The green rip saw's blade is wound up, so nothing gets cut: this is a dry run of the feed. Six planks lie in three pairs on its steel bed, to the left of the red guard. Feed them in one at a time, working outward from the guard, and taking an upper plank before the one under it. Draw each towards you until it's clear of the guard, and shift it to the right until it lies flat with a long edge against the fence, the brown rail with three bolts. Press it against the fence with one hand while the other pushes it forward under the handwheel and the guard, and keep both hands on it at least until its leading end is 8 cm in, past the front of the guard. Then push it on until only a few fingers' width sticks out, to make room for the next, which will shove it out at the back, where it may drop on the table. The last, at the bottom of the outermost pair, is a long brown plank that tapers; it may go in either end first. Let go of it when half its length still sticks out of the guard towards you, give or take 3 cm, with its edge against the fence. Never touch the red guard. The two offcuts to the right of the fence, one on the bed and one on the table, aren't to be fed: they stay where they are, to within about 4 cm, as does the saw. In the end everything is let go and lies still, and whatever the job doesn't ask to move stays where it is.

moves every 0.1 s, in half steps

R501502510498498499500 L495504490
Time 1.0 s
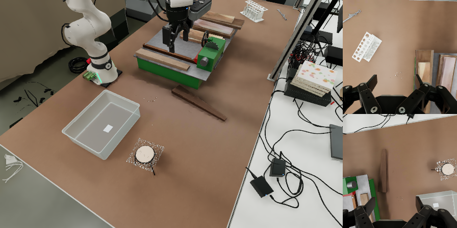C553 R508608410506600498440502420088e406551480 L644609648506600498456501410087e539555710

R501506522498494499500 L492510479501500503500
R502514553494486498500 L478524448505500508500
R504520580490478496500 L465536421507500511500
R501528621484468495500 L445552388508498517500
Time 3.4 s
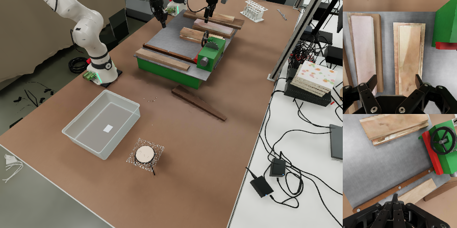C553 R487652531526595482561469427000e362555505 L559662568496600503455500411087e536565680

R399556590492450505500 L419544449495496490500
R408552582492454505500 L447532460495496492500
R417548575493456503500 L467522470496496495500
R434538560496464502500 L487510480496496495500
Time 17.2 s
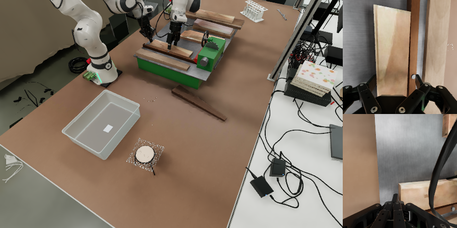C553 R465688550529594484582467454000e371553509 L499688527482592466457462418087e529584657

R544508476 L491500480
R548508476 L499504478
R551510475 L503508476
R553510476503498507500 L509510475
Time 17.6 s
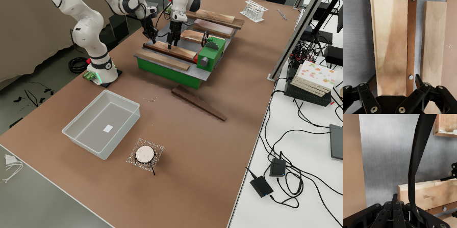C553 R470688546530594484582466454000e373553510 L500687525482592466457462418087e528584657

R554510475503498507500 L513512472
R555512473503498507500 L512512470
R554510475503498507500 L512512470
R554510475503498507500 L512512470
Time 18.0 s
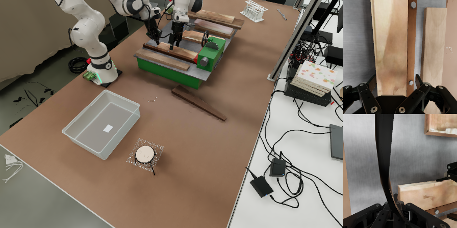C553 R477688543530594483582465454000e379552511 L503687524483593467456463418088e529586656

R556512471503498507500e573490489 L509512468
R566512466505498508500 L512510465
R574514457505498508500e596490483 L512512465
R586516450505500508500 L516510463
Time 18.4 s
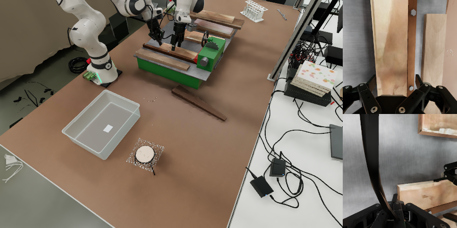C553 R483688539531593482582464455000e383552511 L507687522484593467456463418088e530588655

R577516456506500509500 L510510466
R565514468506500509500 L506508468
R559512473505498508500 L505506470
R556508474506498506500 L502504471
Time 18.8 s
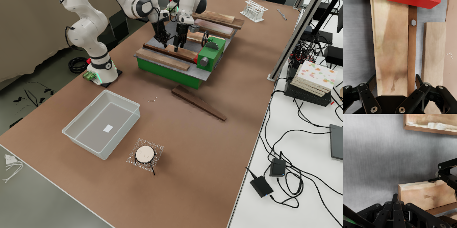C553 R491689534529594483583466455000e393551508 L511688519484593467456463418088e531590654

R556506474504500505500 L502506471
R552504478505500503500 L498506473
R551502480 L498508473
R550502477 L496508472
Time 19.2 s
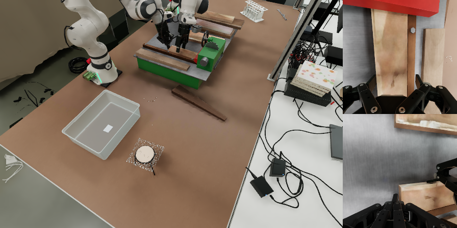C553 R496689532529594484583467456000e398551506 L514687518484593467456463418088e532591653

R552500474 L497508467
R552500474 L498508470
R551500475 L495508471
R544500476 L487508473
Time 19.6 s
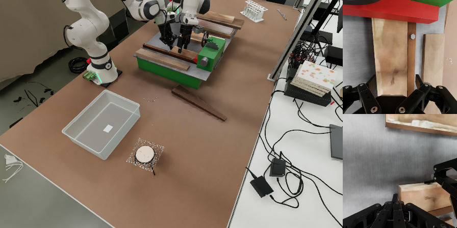C553 R500689530529595485584467456000e402551504 L517687516485593467456464418088e533593652

R536500480 L482508477
R527500484 L480508480
R524500484 L477508481
R521500485 L476508482
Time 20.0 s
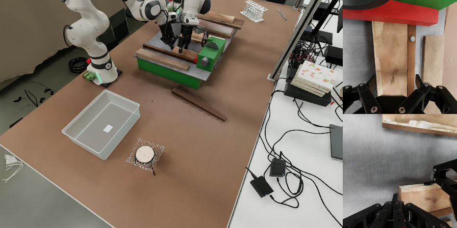C553 R502689529529595485584468456000e404551503 L517687516485593467456464418088e533593652

R500500500500500500500 L500500500500500500500
hold
hold
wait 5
R505500496 L508494514
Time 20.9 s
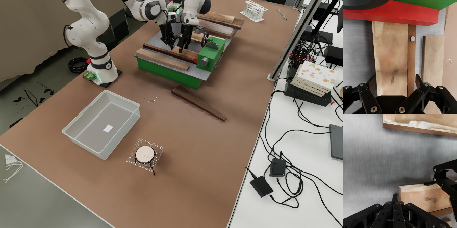C553 R502689530529595485584468456000e404551503 L517687516485593467456464418088e533593652

R511498493 L515488526
R518500490 L537470566506500494500
R525500487 L555452601509500489500
R528502485 L570436636516500482500
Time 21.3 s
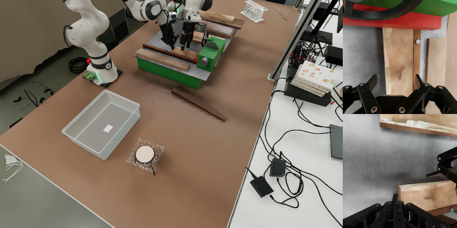C553 R503688528530594485584466457000e404551502 L523684522487594469454466418087e534587657

R533506485502504504500 L577428662522500476500
R539508482502504504500 L579432663524502473460
R545510477501504506500 L578442653523506472460
R550512473503504507500 L574460622515522476460
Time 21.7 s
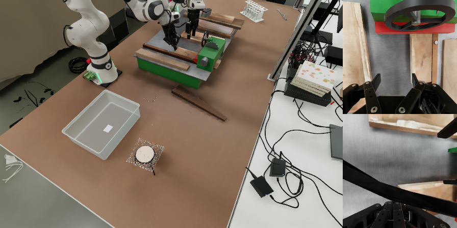C553 R508687526531594484583466457000e407551500 L533673540496597478449479416069e534573669

R553512472503504507500 L569478593510536480460
R556514471503504507500 L564494564505546484460
R554514470503504507500 L556502542505550489460
R554516470503504507500 L547504530504552490460
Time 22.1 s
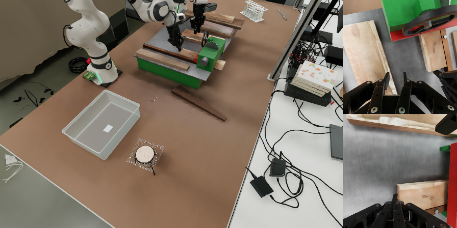C553 R515687522530594485583466456000e413552496 L543670548499598480430485430031e535568675

R556516471501502506500 L543504522503552492464
R556516471501502506500 L540502518503552492474
R556516471501502506500 L541502517504554493484
R556516471501502506500 L540502516503554495493
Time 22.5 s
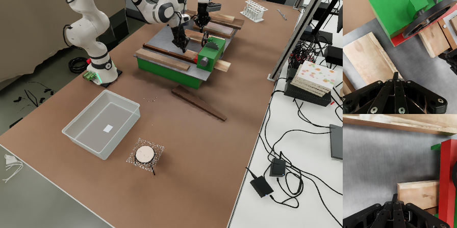C553 R522687518530594484583466455000e418554492 L550670551498598481413489452000e538568677

R557516470501500506500 L542502512503554495500
R557516470501500506500 L542502508503552495500
R557516470503500507500 L542504505503552495500
R548514473500498507500 L541504502502554497500
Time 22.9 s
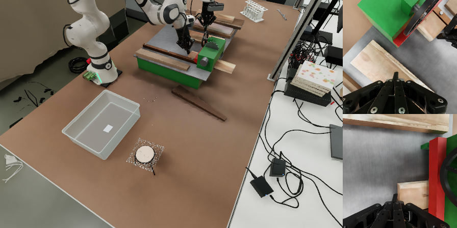C553 R529687515530594484582466454000e423556488 L557670553497598482403493478000e541568678

R540512478500498507500 L542504498504554498500
R518508490501498506500 L544504497504554498500
R498504499 L545504495503554495500
R464492515 L545504495503554495500
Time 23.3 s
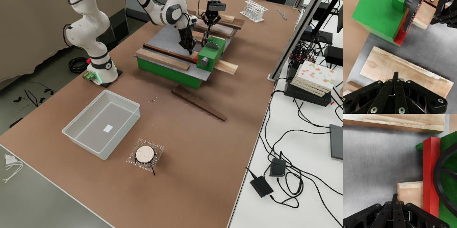C553 R532687514530594485582467454000e424557487 L563669554495599483400496506000e545569678

R436478531 L547506497503554495500
R397462551495498497500 L546506498503550495500
R370450560487498487500 L544506497503546495500
R352444563482500477500 L540506497503540495500
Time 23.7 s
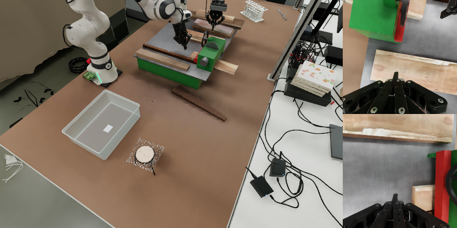C553 R521683525531594486583466456000e414553495 L570669555494599485405499531000e548571678

R343442557478504467500 L534506495505534496500
R340438551479506470500 L525506494504524498500
R344436546483506475500 L518506495504518498500
R350432543492506490500 L513506494503510499500
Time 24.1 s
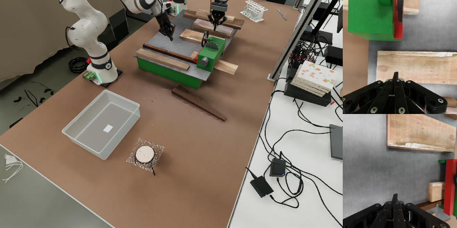C553 R498676539541589480579455459000e386551509 L572669555494599486410500543000e550572678

R354430540500506504500 L509506496503506499500
R364436540507504516500 L508504495
R371444544511502521500 L507504497
R388460536509500523500 L507506497
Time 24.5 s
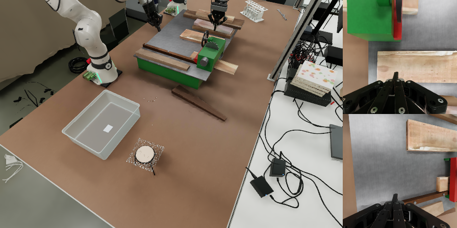C553 R478665548536591482580460455000e364554503 L573669555494599486411500545000e551573677

R402470528508498521500 L507506497
R428484516504498517500 L507506497
R448492507502498515500 L504504498
R467500500500500512500
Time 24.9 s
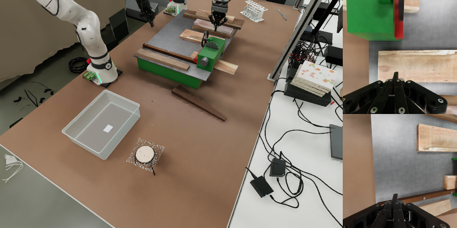C553 R469661552532594485582465454000e357556498 L574670554493599487411500545000e552574677

R479506496500500512500
R487508494499500509500 L497496501
R489508495499498509500 L497496501
R489508495499498509500
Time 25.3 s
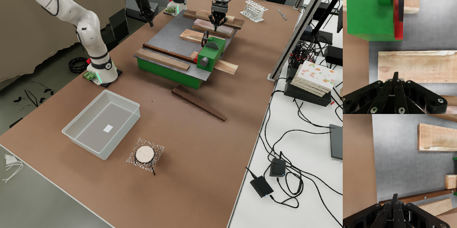C553 R468661552531594485582466454000e356557497 L574670554493599487411500545000e552574676

R489508495499498509500
R490506496500498507500
R495504497
hold
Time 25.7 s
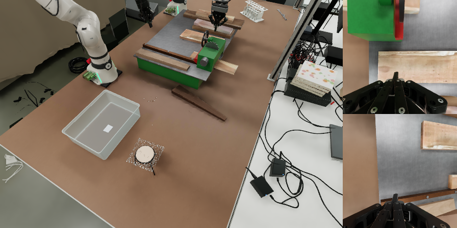C553 R466662552528595485584469455000e356557497 L574670554493599487411500545000e552574676

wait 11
L501502503
L501502503
L501502503
L501502503
hold
hold
hold
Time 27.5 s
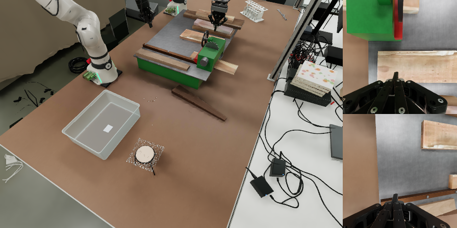C553 R466662552528595485584469455000e356557497 L573670554493599488411500545000e552574676

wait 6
L509504494
L517508487
L541518472494502501500
L563528457492506505500
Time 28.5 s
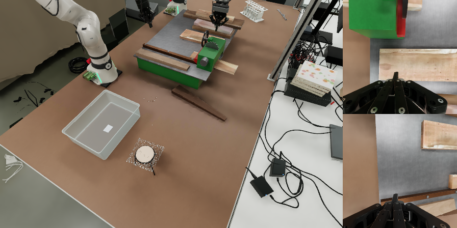C553 R466662552528595485584469455000e356557497 L576670555494599488410500544000e553575676

L583538436489508507500
L594548422486510508500
L588554423486510508500
L576556428487510509500
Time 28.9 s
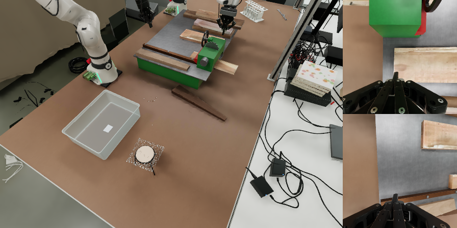C553 R466662552528595485584469455000e356557497 L588676549493598484411501546000e558582672

L553560439489508507500
L535562451492508505500
L520564461493506503500
L511564467493506503500
